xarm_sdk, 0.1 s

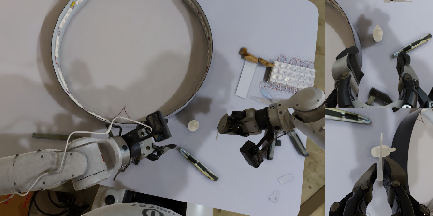R 335 -154 113, -28 76 -59, 45 65 61, 9. L 283 2 156, 45 -68 -58, -83 -55 1, 59. Camera 220 3 897, 18 3 -98, 19 -98 0
right.set_servo_cartesian([334.7, -153.6, 113.2, 133.9, -31.5, 173.8])
right.set_gripper_position(66)
left.set_servo_cartesian([282.7, 1.7, 156.0, 179.4, -54.4, -55.8])
left.set_gripper_position(416)

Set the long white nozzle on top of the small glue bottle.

right.set_servo_cartesian([335.0, -147.3, 115.2, 129.8, -38.0, 169.1])
right.set_gripper_position(0)
left.set_servo_cartesian([282.9, 2.0, 155.9, 179.5, -54.4, -56.0])
left.set_gripper_position(424)
